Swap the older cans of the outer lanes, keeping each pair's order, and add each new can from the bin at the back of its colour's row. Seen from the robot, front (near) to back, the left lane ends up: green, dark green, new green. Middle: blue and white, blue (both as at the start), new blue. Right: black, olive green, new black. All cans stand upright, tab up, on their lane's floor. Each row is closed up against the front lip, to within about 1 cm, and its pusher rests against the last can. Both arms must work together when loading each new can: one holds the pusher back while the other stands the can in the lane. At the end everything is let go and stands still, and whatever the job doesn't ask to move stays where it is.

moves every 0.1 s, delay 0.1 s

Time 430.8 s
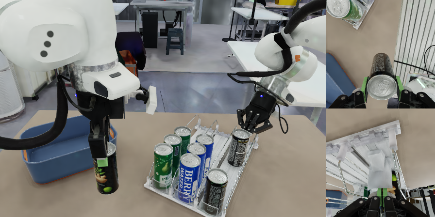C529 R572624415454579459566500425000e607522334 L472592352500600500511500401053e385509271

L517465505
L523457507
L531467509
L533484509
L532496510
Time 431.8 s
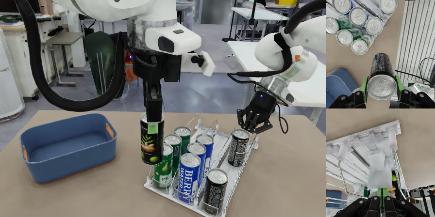C529 R572624415454579459566500425000e607522334 L499576359500600500511500401053e405506285

L527498507
L537499510
L527502508
L524499508
L526497508
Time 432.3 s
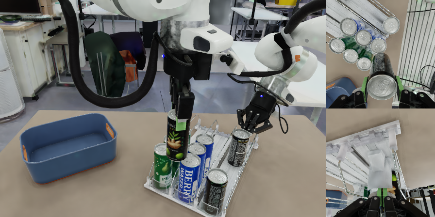C529 R572624415454579459566500425000e607522334 L513576363500600500511500401053e416508293

L537499510
L527503508
L524500509
L526497509
L537499511
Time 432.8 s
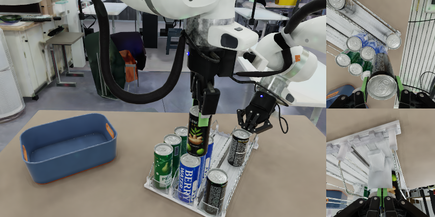C529 R572624415454579459566500425000e607522334 L526575367501600500511499401053e427511300

L527503508
L523504508
L525506508
L533511510
L526524507
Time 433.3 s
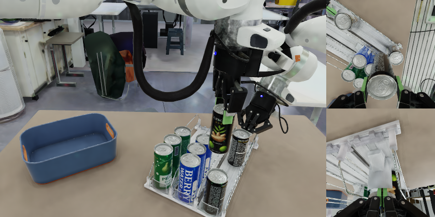C529 R572624415454579459566500425000e607522334 L541577371500600499511499401053e438518307

L512529505
L505531502
L504534502
L502536501
L500537501
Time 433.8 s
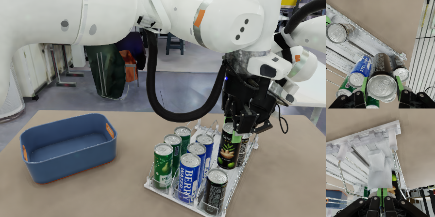C529 R572624415454579459566500425000e607522334 L547595372500600499511499401053e445523311

L500525500
L500522500
L500521500
L500525501
L501521501
